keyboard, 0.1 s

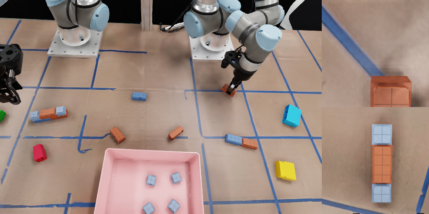R -446 534 336, 0 100 0, 26 0 -97, 50. L 374 684 495, 0 100 0, 64 0 77, 32. Camera 714, 5 87 49, 100 -6 0

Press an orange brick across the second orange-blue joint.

R> x1 L> x32
